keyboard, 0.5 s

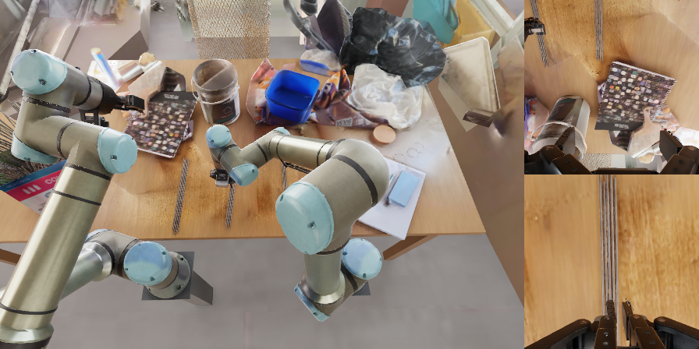R -126 998 505, 0 100 -1, -100 0 6, 11. L -383 615 545, 2 87 50, -100 3 -1, 88. Camera 1038, 0 88 48, 100 0 0

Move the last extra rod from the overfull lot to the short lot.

R> a92 f7 s2 i1 q1 j8
